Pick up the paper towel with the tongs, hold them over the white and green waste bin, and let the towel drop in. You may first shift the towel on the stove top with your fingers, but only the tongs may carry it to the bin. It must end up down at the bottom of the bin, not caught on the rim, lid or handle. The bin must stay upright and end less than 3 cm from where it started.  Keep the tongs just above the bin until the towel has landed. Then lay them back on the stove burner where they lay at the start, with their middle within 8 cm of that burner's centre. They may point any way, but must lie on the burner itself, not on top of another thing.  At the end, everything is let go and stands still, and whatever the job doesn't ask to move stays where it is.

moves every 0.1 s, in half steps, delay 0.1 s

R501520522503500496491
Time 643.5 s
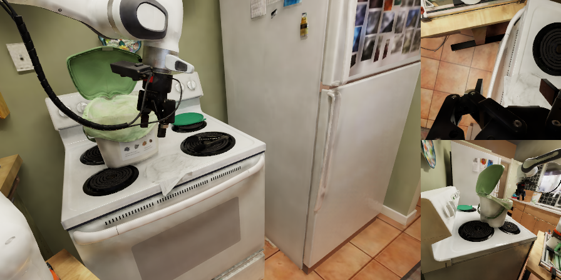C525 R458560389472595484432493573088e406474306

R501540547505500493491
R501554563508500489493
R497564574506500487492
R497566578506502487492
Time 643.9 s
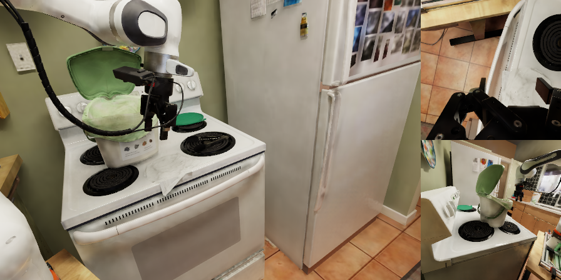C525 R458566396477596486431493572077e407474309

R499564575508502487494
R501564575508504487492
R503564575508504487492
R504560571508504487492
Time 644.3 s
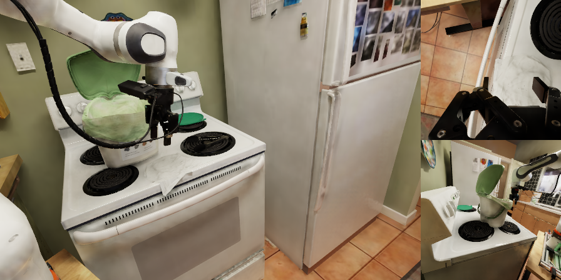C525 R458574406482598490430494572066e410474314

R504562573506502485491
R505562576506502485491
R506560572506502485493
R506562574506502485487
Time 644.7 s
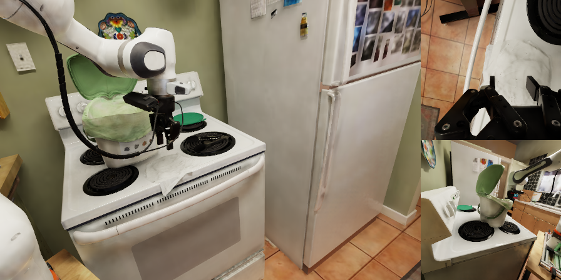C525 R458584418488599494430496572053e413475322

R507562576507502483487
R507560576506502485489
R508566574506502487500
R512570570506502487500
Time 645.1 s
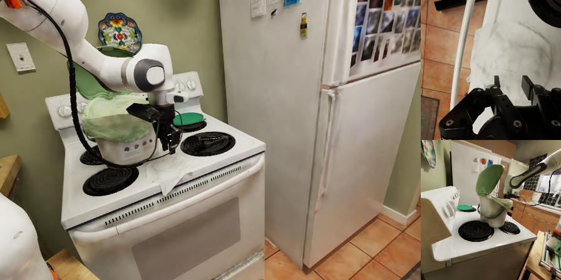C525 R458594427495600498430498572040e417477329

R512554556505502491500
R515556538503502492500
R515556524
R514540516
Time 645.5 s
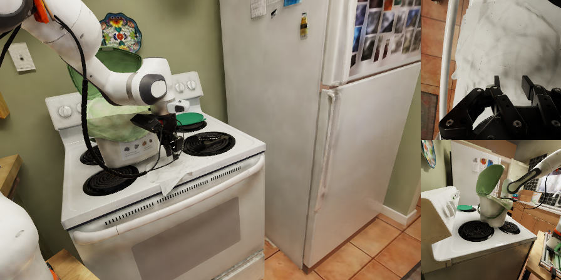C525 R459604432498600500430499572040e420479336

R510536512
R509532509
R509520507
R509512507
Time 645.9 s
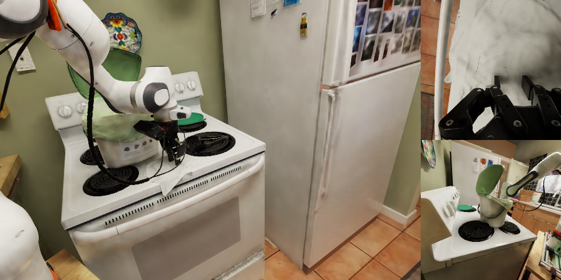C525 R459608433499600500430499572040e422481338

R513508496
R518508488
R521508481
R524508475
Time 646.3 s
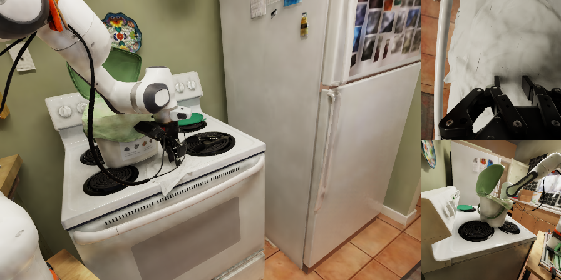C525 R460608433499600500431499572040e422481339

R522508471
R521508467
R520508462
R520508460
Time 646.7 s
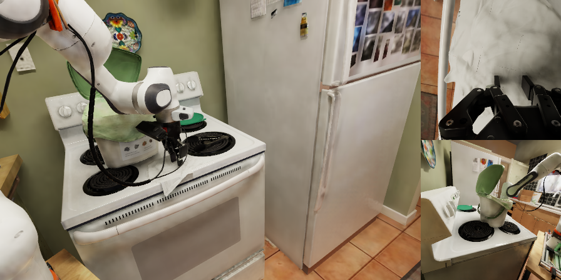C525 R462608432499600501432499573040e422481338

R516508462
R513508467
R508508473
R506508475
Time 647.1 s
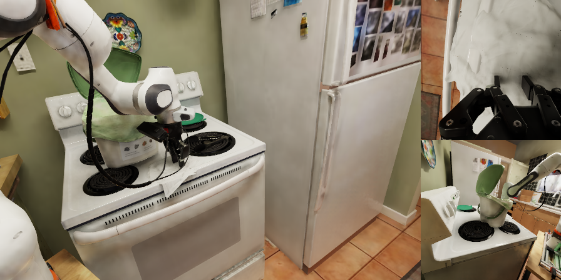C525 R463608430499600501432499573040e422480337

R505508477
R505508477
R505508479
R505508482
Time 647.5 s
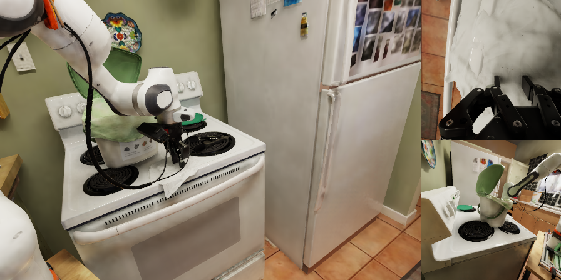C525 R464609428500600501431499573040e422480336

R502508488
R501508492
R499508496
R498508498
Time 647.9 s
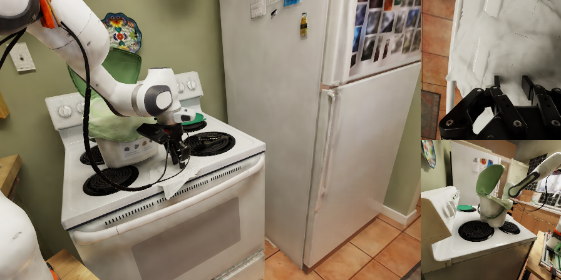C525 R464609427500600501431499572040e422480336

R498508498
R498506498
R498506498
R498506498
R498506498
R498506498
R498506498
R498506498
R498506498
R498506502
R495506505
R493506507
R492506511
R492474515
R493440519
R512416542497502504500
R533394567495504505500
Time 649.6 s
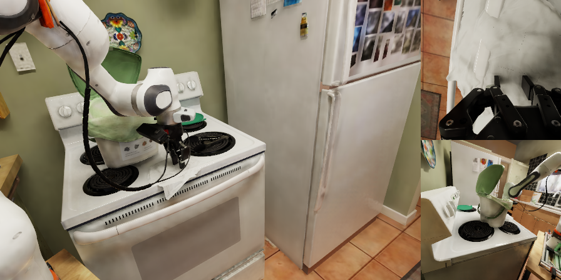C525 R464607427500600500431500572040e422480335

R555382593495504507500
R571384609495506509500
R580396619492506511500
R581408627492506513500
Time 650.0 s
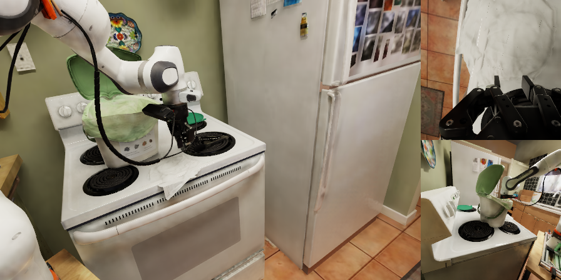C525 R472592434499600498432501574040e423480337

R573424624492506513519
R566436619494506513519
R553446609494504513516
R536458588496502512507
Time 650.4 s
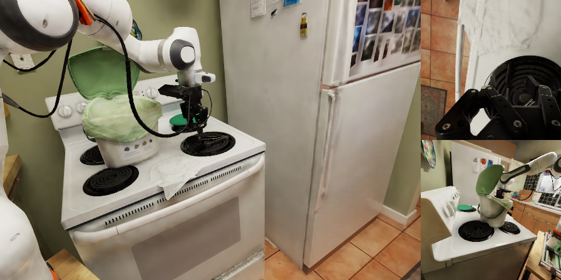C525 R484582448496600494435502576059e431488348

R527462581496502512529
R522464572499502510529
R519462567499502510526
R516464561501502510517
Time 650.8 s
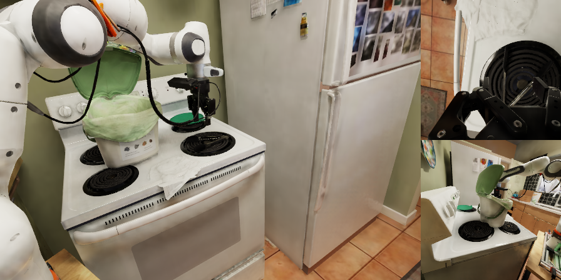C525 R489579454494599492435502576080e436494355

R510466556501502508508
R507468549501500508500
R504470545501500508500
R502472543501500508500
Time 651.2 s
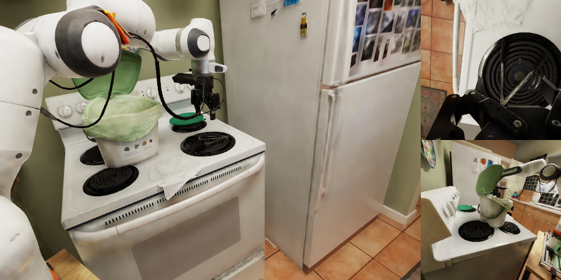C525 R492577458492599491436502576088e439499360

R502472543501500508500
R500474540501500506500
R497476536501500506500
R492478531501500506500
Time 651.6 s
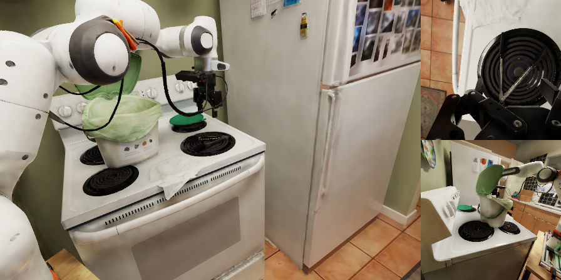C525 R493576460492599491436502577088e441503362

R488480527501500506500
R486480524
R485480522
R485478522
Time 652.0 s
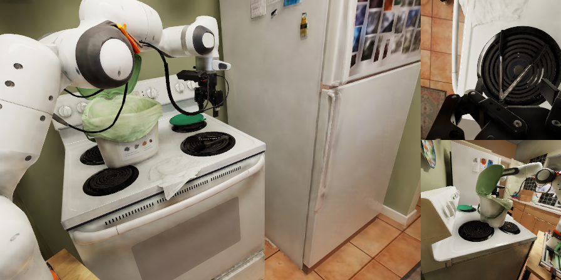C525 R494576461491599490436502577088e442505364

R489478523
R497476522
R504474517
R507478511
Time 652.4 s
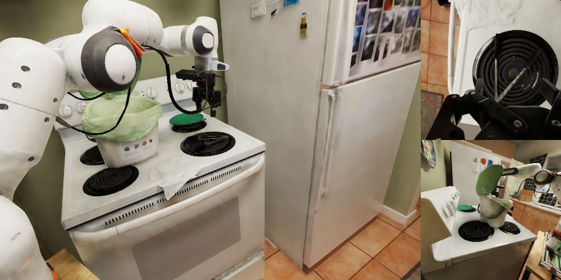C525 R491576463488599489435500576088e442507365

R505484505
R504494501
hold
R501504496
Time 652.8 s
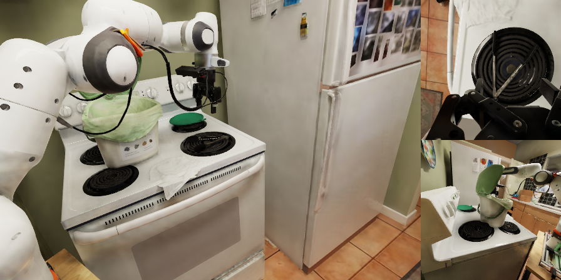C525 R492573464489599491436499577088e442508366

R500504498
hold
hold
hold
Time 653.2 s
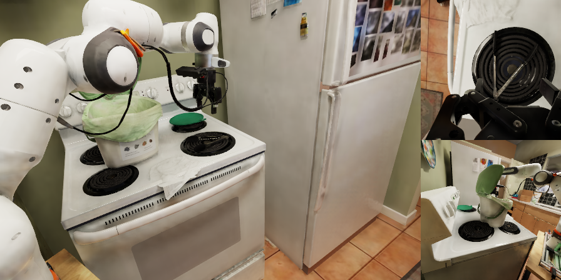C525 R492573464489599491436500577088e442508366

hold
R505528505500514500500
R514556514500528502500
R516562516500530502500
R521578523500534502500
R524584530500538500500
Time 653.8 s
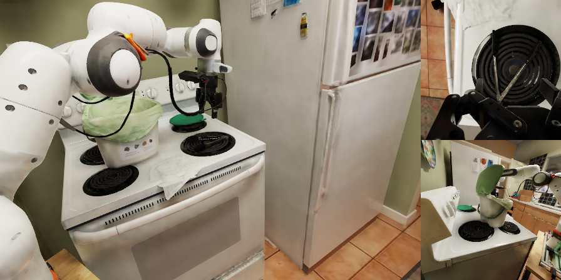C525 R493579464486599491444500583088e443510367

R522570529502532500500
R520574529502528498500
R516572529502524498500
R513558524502520498500
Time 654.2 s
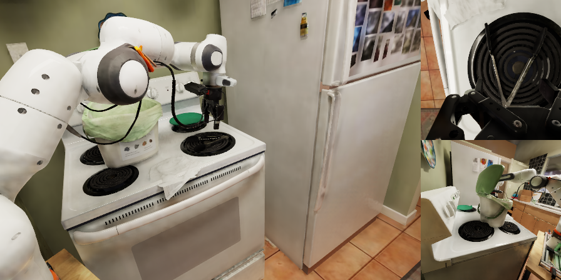C525 R496593466483598491457501590088e446516370

R505554519504514499500
R502548514504508499500
R499542510504506499500
R497538506502506498500
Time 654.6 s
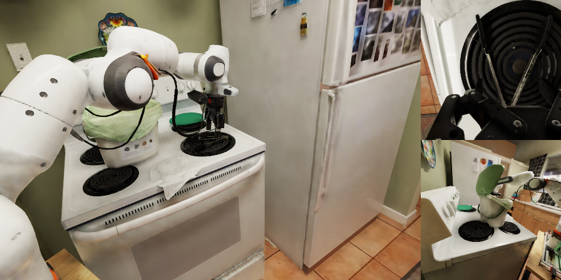C525 R496601468483598492461500592088e447519371

R495528503503504496500
R492522503
R490518501
R486516496
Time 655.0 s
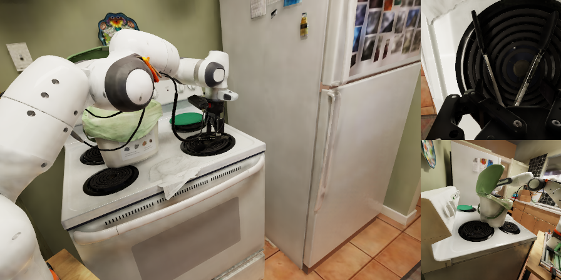C525 R495605468483598493461500592088e446519371

R487514494
R485510490
R485506490
R487498490
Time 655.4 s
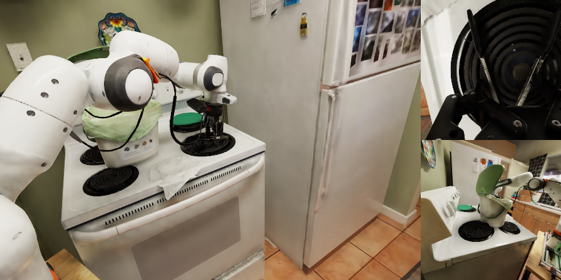C525 R494608468483598493461500592088e446519371

R491494491
R493492491
R493492493
R493494491
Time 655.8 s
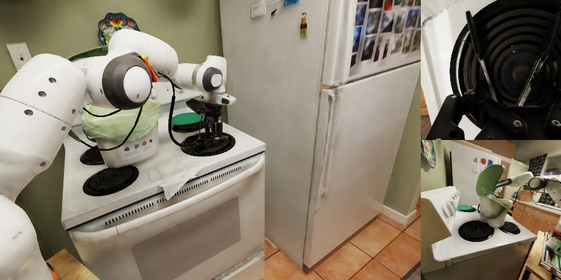C525 R494607469484599494461499592088e445517371

R492500489
R493506491
R495510495
R498508498
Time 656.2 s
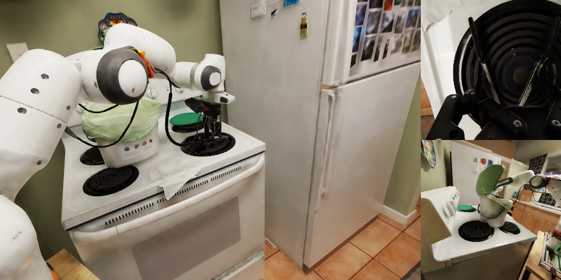C525 R493606467484599494462500593088e445515369

R502504502
R502500502
R503498505
R503498505
R503498505
R503498505
R503498505
R503498505
R503500505
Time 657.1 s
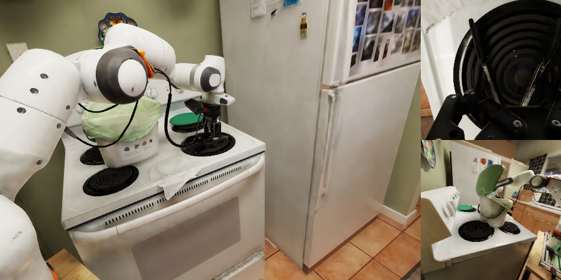C525 R493607467484599494462500593088e445515369

hold
hold
hold
R500504500
R500504500500500502475
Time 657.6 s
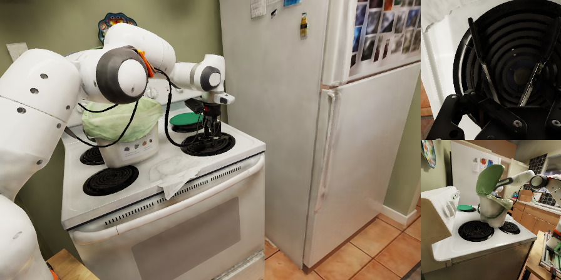C525 R493607467484599494462500593088e445515369

R500504500500500502475
R500498500500500502460
R500494500500500502470
R500494498500500502460
